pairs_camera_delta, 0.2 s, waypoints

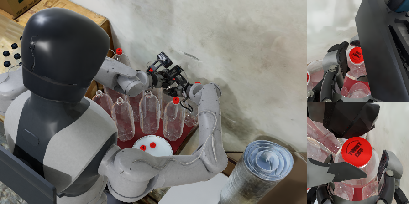R 80 -75 1370, -60 -20 77, 71 -58 40, 80. L 81 -107 1318, 72 -12 69, 57 67 -47, 28. Camera 1356, 0 -57 -82

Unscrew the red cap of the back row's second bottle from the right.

R: position x=+2 y=+0 z=+1 rotation rx=-0.2 ry=+0.4 rz=+0.0 grip=-15 | L: position x=+0 y=+1 z=-2 rotation rx=+0.2 ry=-5.5 rz=-7.2 grip=-28
